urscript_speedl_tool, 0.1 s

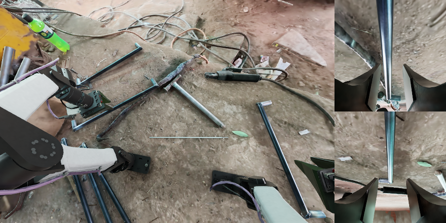R 384 433 -45, -5 98 20, -99 -1 -17, 46. L -342 498 198, 3 100 1, -44 0 90, 35. Camera 551, -11 95 30, 99 11 0

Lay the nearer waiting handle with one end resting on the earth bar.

speedl(in_tool([0.000, 0.000, 0.000, 0.00, 0.00, 0.00]), a=5) # right
rq_move(121) # right
speedl(in_tool([0.089, -0.046, -0.190, 0.04, 0.36, 0.00]), a=5) # left
rq_move(149) # left
